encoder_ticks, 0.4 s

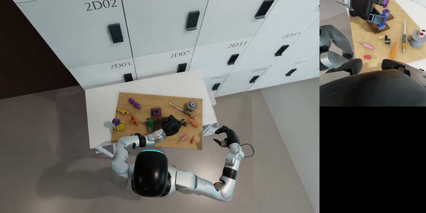R joints 17 -64 -25 0 15 18 34, 240 -315 155, 16 79 -59, 97 -24 -7, 31, tips -27 66 136, -28 103 128, -55 42 57. L joints -51 12 -89 22 91 32 -7, 334 -70 74, 68 12 -72, 18 -98 2, 31, tips 27 61 129, 32 103 127, 56 43 50. Camera -14 -21 1181, 36 2 -93, 8 -100 1
2245,1320,1768,2047,2220,2252,2433,31,-27,66,136,-28,103,128,-55,42,57,1469,2184,1032,2293,3081,2410,1973,31,27,61,129,32,103,127,56,43,50

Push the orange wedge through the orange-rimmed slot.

2102,1373,1994,1905,2123,2527,2222,37,-27,66,136,-28,103,127,-55,42,57,1429,2226,1023,2135,3106,2406,1839,38,27,62,128,32,102,127,56,43,50
